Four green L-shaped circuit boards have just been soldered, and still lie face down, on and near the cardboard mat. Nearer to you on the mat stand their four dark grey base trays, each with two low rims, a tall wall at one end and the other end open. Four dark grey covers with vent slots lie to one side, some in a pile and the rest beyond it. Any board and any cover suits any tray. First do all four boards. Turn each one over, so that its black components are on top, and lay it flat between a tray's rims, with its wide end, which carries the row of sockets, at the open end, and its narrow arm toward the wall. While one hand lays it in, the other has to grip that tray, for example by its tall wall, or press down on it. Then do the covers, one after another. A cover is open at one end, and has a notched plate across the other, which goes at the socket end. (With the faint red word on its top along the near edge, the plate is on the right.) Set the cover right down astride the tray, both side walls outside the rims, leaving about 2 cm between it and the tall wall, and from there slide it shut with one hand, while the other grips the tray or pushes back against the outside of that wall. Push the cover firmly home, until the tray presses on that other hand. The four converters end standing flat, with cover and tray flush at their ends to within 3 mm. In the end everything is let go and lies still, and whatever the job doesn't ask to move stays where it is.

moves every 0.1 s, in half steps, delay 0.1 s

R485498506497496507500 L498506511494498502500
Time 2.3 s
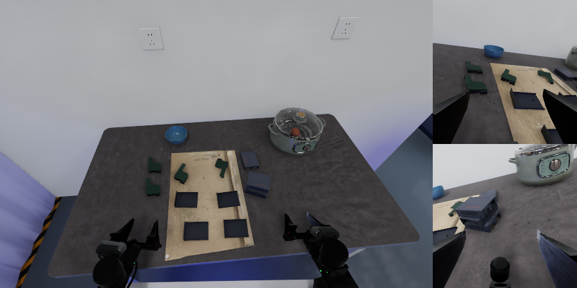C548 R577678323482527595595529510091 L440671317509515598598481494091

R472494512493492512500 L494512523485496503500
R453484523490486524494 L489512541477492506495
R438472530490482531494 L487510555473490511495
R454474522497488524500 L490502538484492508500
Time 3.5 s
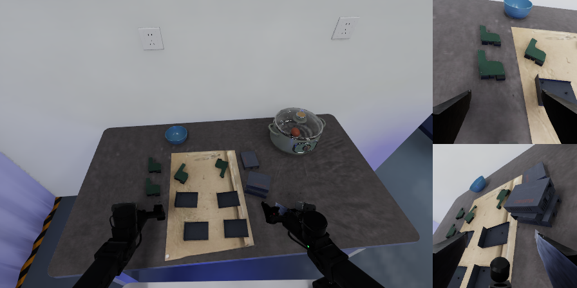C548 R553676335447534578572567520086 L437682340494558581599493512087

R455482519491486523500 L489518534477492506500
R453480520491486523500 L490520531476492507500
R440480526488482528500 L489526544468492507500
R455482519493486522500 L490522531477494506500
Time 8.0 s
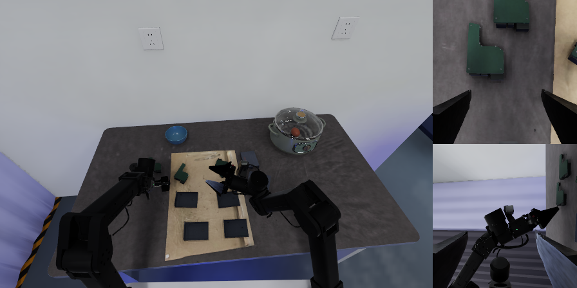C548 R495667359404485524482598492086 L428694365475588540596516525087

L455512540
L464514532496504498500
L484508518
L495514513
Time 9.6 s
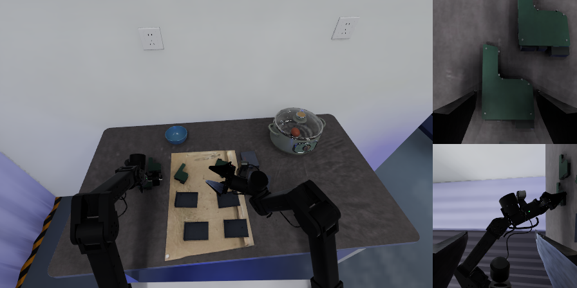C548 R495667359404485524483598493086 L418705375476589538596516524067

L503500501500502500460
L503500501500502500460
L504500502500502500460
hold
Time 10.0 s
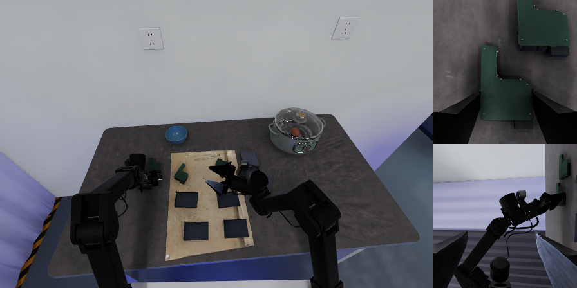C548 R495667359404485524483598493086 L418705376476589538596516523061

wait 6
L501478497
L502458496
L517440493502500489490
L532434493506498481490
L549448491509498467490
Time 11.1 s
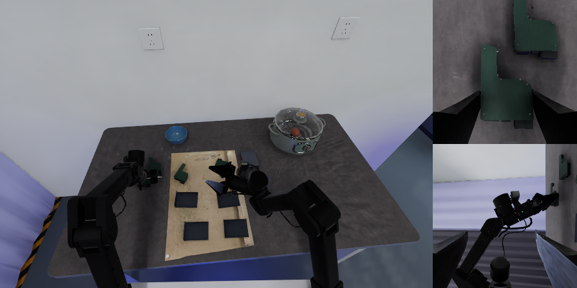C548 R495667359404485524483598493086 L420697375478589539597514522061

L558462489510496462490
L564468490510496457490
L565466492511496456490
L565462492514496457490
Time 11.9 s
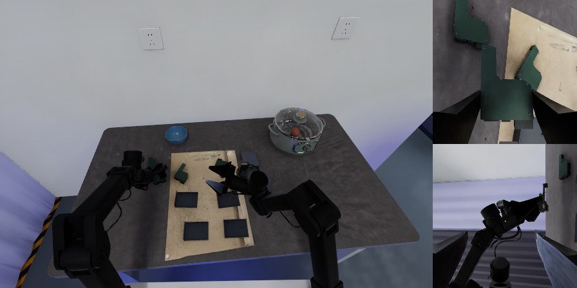C548 R495667359404485524483598493086 L441684371520584550590463525061

L564456498514496457490
L564456498514496457490
L563456496514496457490
L563454496514496457490
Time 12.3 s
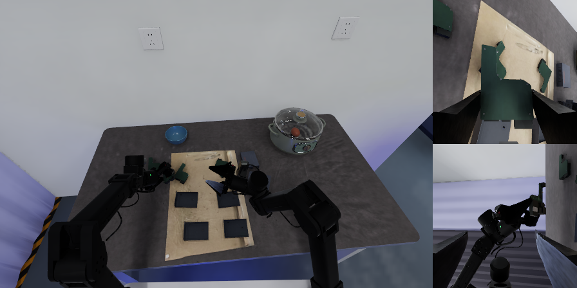C548 R495667359404485524483598493086 L454677369542571557574437524061

L561452497516496455490
L561452497516496455490
L561450497516496455490
L557450498515496458490
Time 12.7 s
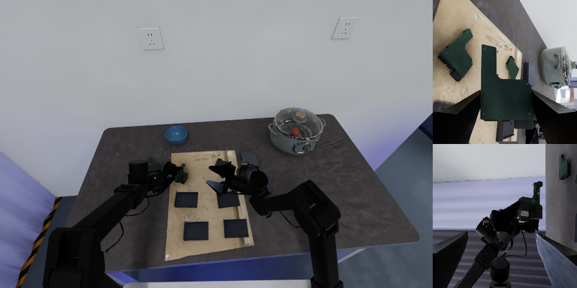C548 R495667359404485524483598493086 L465671368556553563554418521061

L550452499513498462490
L536460500511498470490
L530466499510498476490
L525472498510498479490
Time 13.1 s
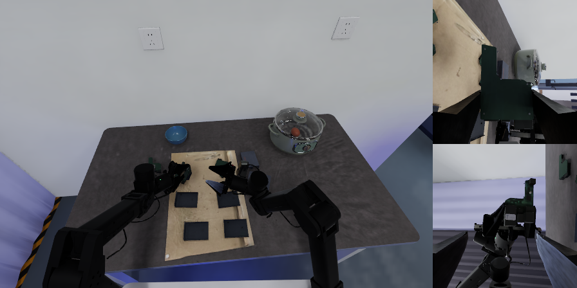C548 R495667359404485524483598493086 L471666367564540566539409517061

L522474500508498483490
L517478500506498484490
L514482500505498487490
L509486499505498489490
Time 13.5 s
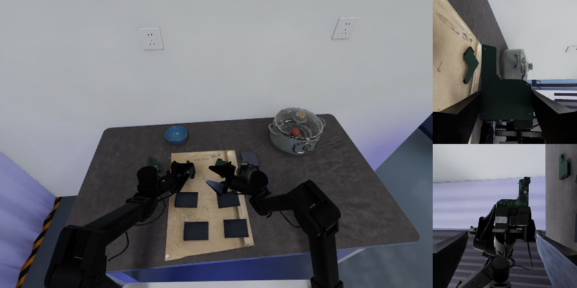C548 R495667359404485524483598493086 L476663367567530568528405514061

L509484499506498491490
L510484500505498489490
L512486499505498489490
L506488498503498493490
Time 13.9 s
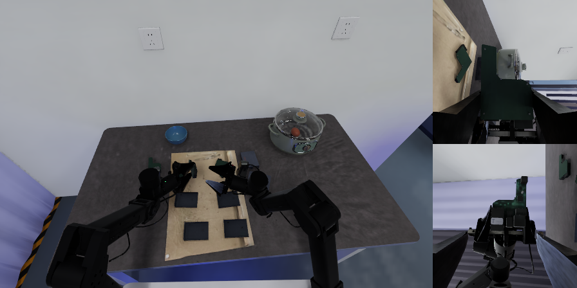C548 R495667359404485524483598493086 L478662366568525569523403513061

L500490500
L498492501
L498492501
L500492500
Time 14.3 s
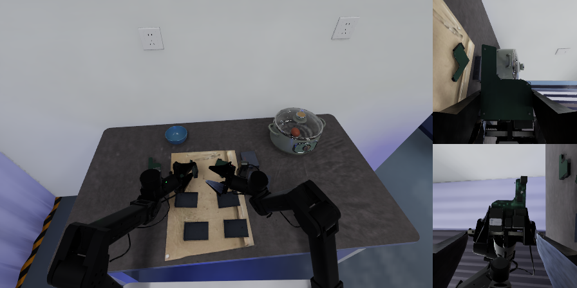C548 R495667359404485524483598493086 L478661366568524569522403513061

L500492500
L500492500
L497492499
L497492499
L498492501
L498492501
L497492499
L497492499
L498492501
L498492501
L497492499
L497492499
L498492501
L498494501
L498494501
L497494499
L497494499
L498494501
L498494501
L497494499
R491500501 L498494501
R481500504 L498494501
R466500506500498500500 L497494499
R457498512 L497494499
R457498512499498498500 L498494501
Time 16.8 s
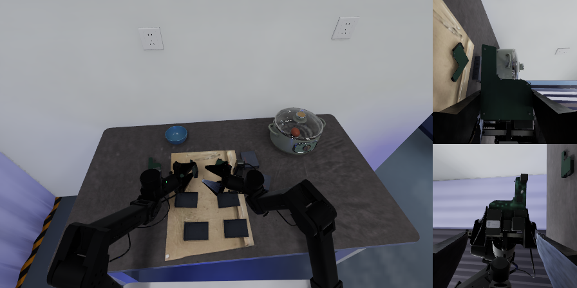C548 R490667360404485522483598493086 L478661366568524569522403513061

R462500512 L498494501
R475502510 L497494499
R483504507 L497494499
R493502505500502500460 L498494501
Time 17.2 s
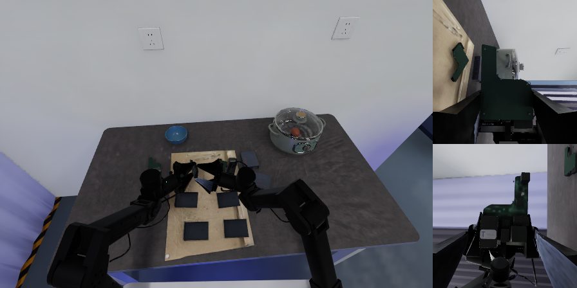C548 R484666361403485521483598492086 L478661366568524569522403513061

R498500504500502500460 L498494501
R499500503500502500460 L497494499
R499498503500502500460 L497494499
R499498503500502500460 L497494499
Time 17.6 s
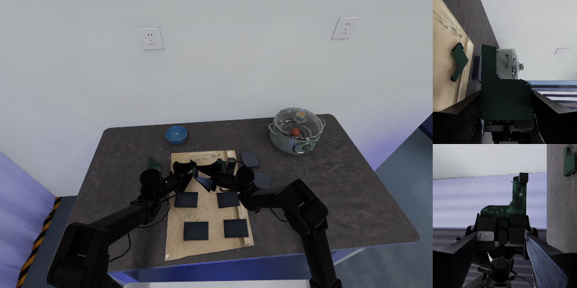C548 R483667362403486521484598492060 L478661366568524569521403513061

R499500503500502500460 L497494499
L497496499503500501526
L498494501503500501526
L498496501503500501522
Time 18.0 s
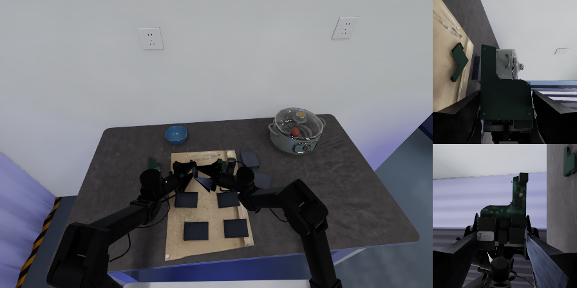C548 R483667362403486521484598492060 L478661366568524569521403512082

R501496502 L498496501503500501505
R501496502
hold
hold
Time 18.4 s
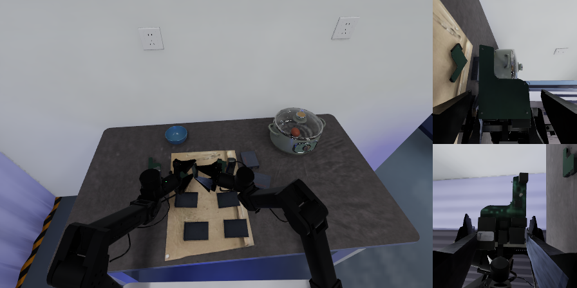C548 R483667362403486522484598492060 L478661367568523569521403512086

R504498499 L478494479
R509500499 L459490458
R513502498505502497490 L462496463507512510500
R517504496508502494490 L476506473512522518500
R510512500518504483490 L485514481516530523500
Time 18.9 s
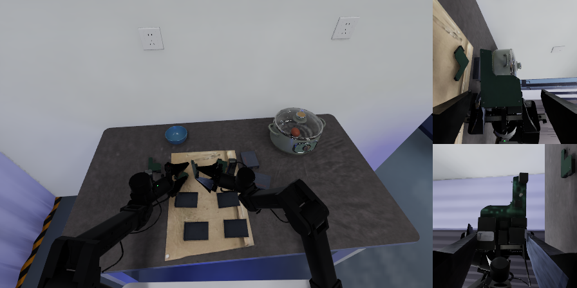C548 R485667362403487522485599493060 L472659361569523568525403508086

R499522503524506474490 L491512487520532525500
R494528502529506468490 L493514490520532525500
R492530503531506467490 L492518488520532525500
R492528503531504467490 L491518487520532525500
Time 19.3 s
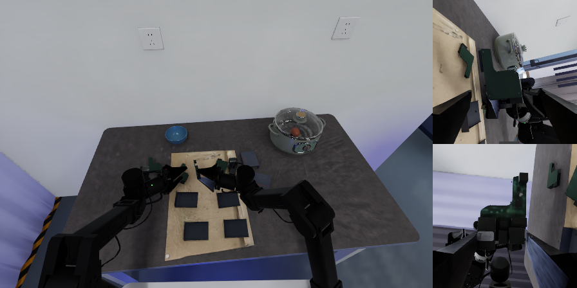C548 R485671362403501525504599510060 L469661360578527557540409488086

R495526503532504466490 L491520487520534525500
R495526503532500466490 L491522487520534525500
R496524501532498466490 L490522485521532524500
R497524499531494467490 L490522485521532524500
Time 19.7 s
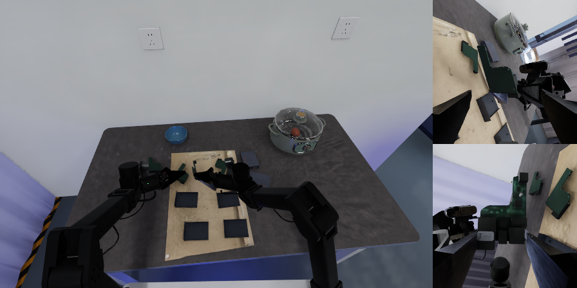C548 R485674363405515527522594526060 L467663359582532547549418470086

R496524498530494465490 L490522485521532524500
R497524499530490465490 L490526485519534524500
R498524497530488465490 L490528482519534524500
R501524497530486465490 L490528482517532522500
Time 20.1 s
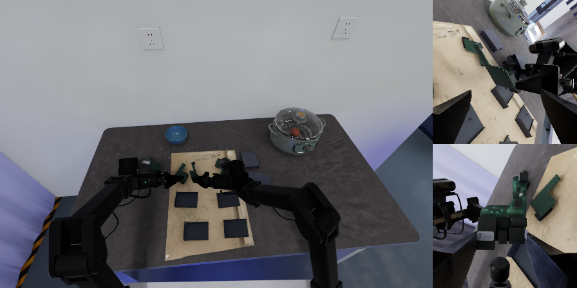C548 R484678363409533526541579546060 L464668358584542534554434447086

R501522494528486466490 L490526482519532521500
R501522494526484468490 L487530485519532524500
R501522494526482468490 L487532485520530525500
R503522493526478468490 L486532483519530524500
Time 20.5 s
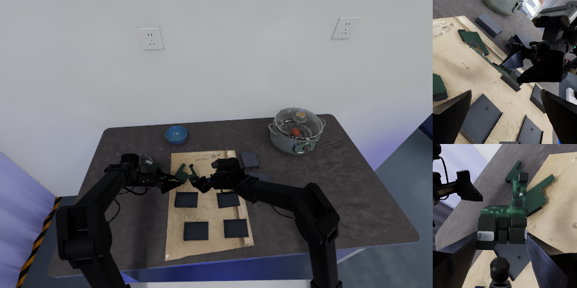C548 R484680363414546524550562560060 L462672356583549525551449431086

R503526491523476467490 L487532485519530524500
R503526491522476468490 L485534486517532525500
R505524489522474468490 L485536486517532525500
R505522489520472469490 L487536485516530523500
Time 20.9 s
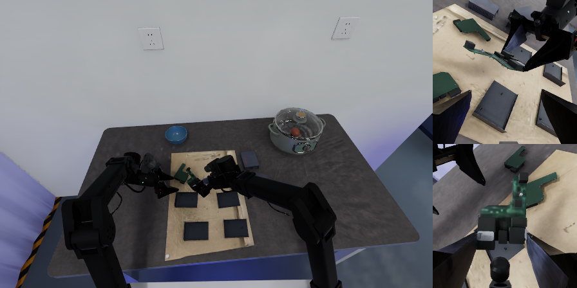C548 R483683362422559519550542576060 L459678355578560518544468416086

R507522488519472470490 L490538485516530523500
R507524488519470470490 L490538485516530523500
R507522485517468472490 L488538486516532523500
R507520485515466473490 L488538486515530521500
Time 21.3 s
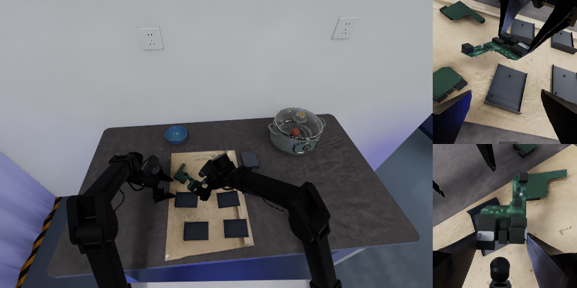C548 R483686361431571514541522589060 L456685354570570513531487406086

R507518485513468477490 L488536486514528520500
R507514488509478484490 L494526487509520513500
R508512490505482487490 L495522489505516511500
R504510492505482487490 L498520489504514509500
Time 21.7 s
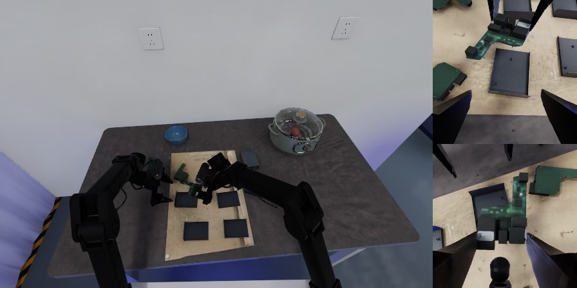C548 R483688359439579509527510596060 L453690353563577510516500401086

R503510491504482488490 L498520489504514509500
R502510489504484488490 L498520489503512508500
R505510489505478487490 L498518489502512506500
R507512488506472484490 L499516488502510506500
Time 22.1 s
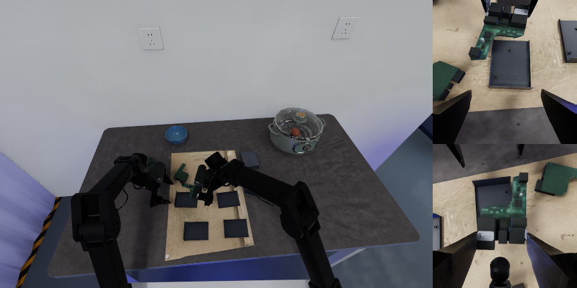C548 R483689358444583505516504599060 L452694353558581510508507401086

R507510488504478488490 L502512489499506503500
R507508488500484490490 L503506491
R503506491500488493490 L504500492
R502504492499492496490 L505500489494500499500
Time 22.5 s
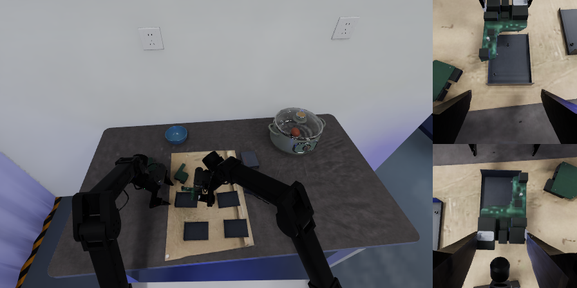C548 R483690357450587502503500600060 L451696353556582510504509401086

R502504492 L503500491494500499500
R499502496 L505498489493500497500
L505498489493500497500
L505500489493500497500
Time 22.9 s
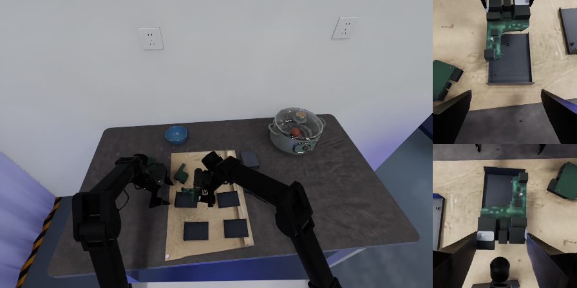C548 R483690356452587501500499600060 L451696353556582510504510401086

R499500496 L505500489493500497500
L505500489493500497500
L507502488493500497500
L505502487493500497500
